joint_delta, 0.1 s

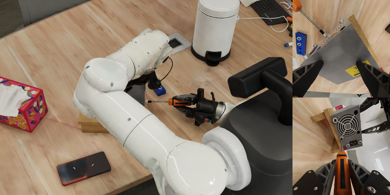R joints -74 -33 26 -99 -24 5 -27, 454 -125 76, 85 51 -15, 27 -17 95, 24. L joints -12 -77 25 -79 9 -3 -67, 532 23 165, 37 12 -92, -29 96 1, 75. Camera -272 488 1072, 58 -38 -72, -55 -84 1

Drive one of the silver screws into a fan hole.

R504497500500498503504476 L510502503499496498502499
